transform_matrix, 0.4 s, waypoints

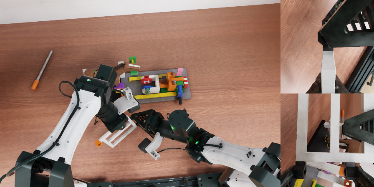R 225 43 120, 39 82 -42, 23 35 91, 64. L 211 101 138, -24 -34 -91, -78 -48 39, 7. Camera 49 61 910, 33 -4 -94, -8 -100 1
right matrix: -0.889 0.232 0.394 0.225 0.455 0.350 0.819 0.043 0.052 0.908 -0.417 0.120; gripper: 0.064
left matrix: 0.574 -0.782 -0.243 0.211 -0.805 -0.484 -0.342 0.101 0.150 0.392 -0.908 0.138; gripper: 0.007

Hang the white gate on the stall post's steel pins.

right gripper: 0.079
left matrix: 0.574 -0.782 -0.243 0.210 -0.805 -0.484 -0.343 0.101 0.150 0.392 -0.907 0.138; gripper: 0.000
